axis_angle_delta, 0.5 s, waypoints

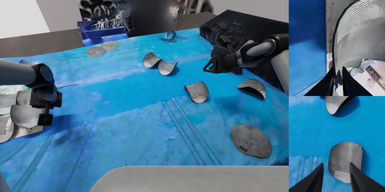R 597 -235 177, 55 45 -71, 40 -88 -25, 38. L 461 490 77, 16 66 -73, -36 73 58, 11. Base. Camera 64 58 549, 70 -1 -72, 0 -100 1

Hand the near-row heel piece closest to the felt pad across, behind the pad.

right position: -2.3 6.8 2.2; rotation: 0.00 -0.42 0.91 26.0; gripper: 3.8
left position: -1.2 -8.6 4.8; rotation: 0.39 0.04 -0.92 20.6; gripper: 0.0
base: 0.0 0.0 0.0
